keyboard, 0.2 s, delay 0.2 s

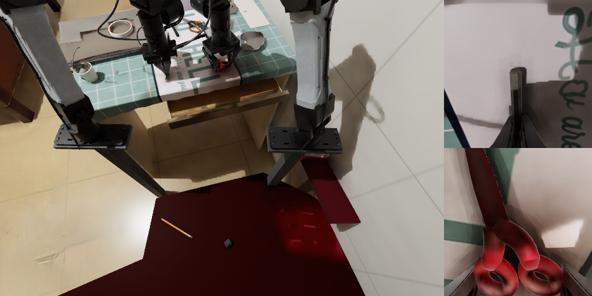R 0 509 564, 3 100 -2, 86 -2 51, 60. L -191 513 539, 0 100 -2, 98 1 18, 6. Camera 957, 0 90 43, 100 0 0

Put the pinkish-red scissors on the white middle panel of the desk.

R> x11 L> x5
